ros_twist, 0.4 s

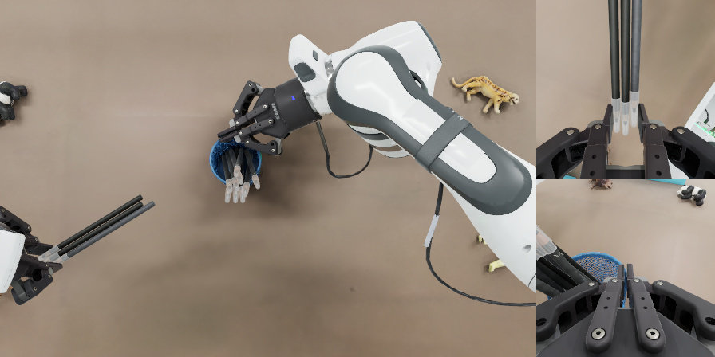R 605 73 104, -28 84 -47, 95 32 1, 6. L 406 328 181, -13 -17 -98, -85 -49 20, 29. Camera 437 13 883, 12 -1 -99, -1 -100 1

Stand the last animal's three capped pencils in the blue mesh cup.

right_twist: {linear: {x: 0.000, y: 0.000, z: 0.000}, angular: {x: 0.00, y: 0.00, z: 0.00}}
right_gripper: {position: 0.000}
left_twist: {linear: {x: 0.054, y: -0.142, z: 0.085}, angular: {x: -0.23, y: 0.73, z: 0.85}}
left_gripper: {position: 0.000}
